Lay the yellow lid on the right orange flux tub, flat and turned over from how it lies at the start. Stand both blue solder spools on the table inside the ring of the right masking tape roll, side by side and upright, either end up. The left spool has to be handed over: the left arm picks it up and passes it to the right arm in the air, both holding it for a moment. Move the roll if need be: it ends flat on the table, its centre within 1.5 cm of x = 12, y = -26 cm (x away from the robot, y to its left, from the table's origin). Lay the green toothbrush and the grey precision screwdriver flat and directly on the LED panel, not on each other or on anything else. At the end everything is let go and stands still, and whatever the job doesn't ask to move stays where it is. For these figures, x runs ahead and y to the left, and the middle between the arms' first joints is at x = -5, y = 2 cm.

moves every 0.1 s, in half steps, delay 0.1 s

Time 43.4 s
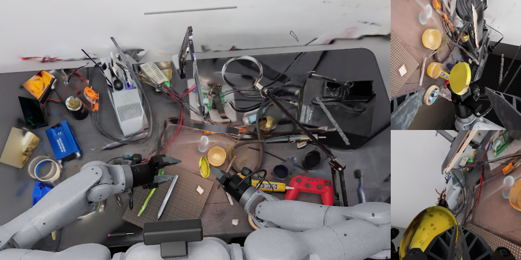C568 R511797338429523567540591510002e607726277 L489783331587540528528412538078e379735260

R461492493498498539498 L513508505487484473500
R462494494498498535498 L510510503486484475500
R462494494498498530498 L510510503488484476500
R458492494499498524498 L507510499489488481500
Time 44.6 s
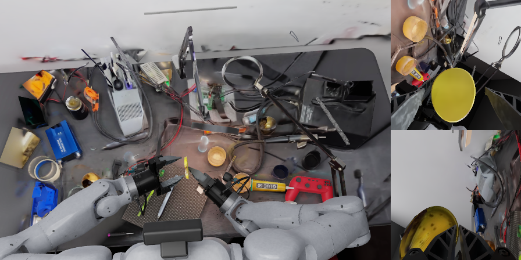C568 R494792335424496565502600509002e597741284 L492783333590517541493414551078e382742257

R486496502 L503506499497498496500e505512489
R487496500500500504498 L503504499e505512489
R491498500 L501504498
R496500500
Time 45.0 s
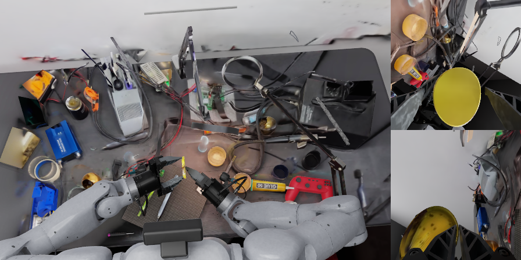C568 R492792335425494565500600509002e596742284 L493784333590516542491415552078e383743256

hold
hold
hold
L499498502498498499460
L500494504498498499460
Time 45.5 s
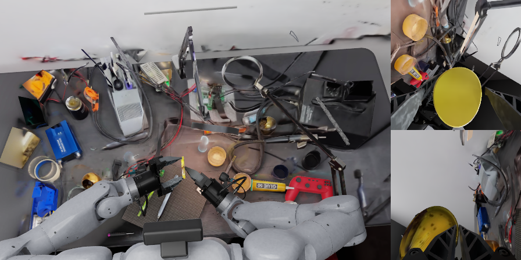C568 R492792335425494565500600509002e596742284 L493784333589516542490415552066e383743256

L499496502500500500460
L500498500500500500460
L500498500500500500460
L500498500500500500460
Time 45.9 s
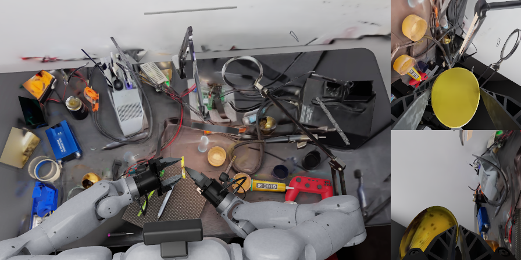C568 R492792335425494565500600509002e596742284 L493783333589516542490415552063e383743256

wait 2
R502500501500500500514
R502500501500500500514
R531492496500500500511
R559486490
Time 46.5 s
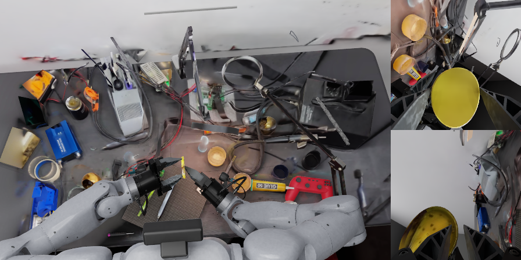C568 R494791335425493565499600509015e598740283 L493783333589516542490415552063e383743256

R573488490
R573488493501502485500
R575488494504504471500
R559488499504506475500
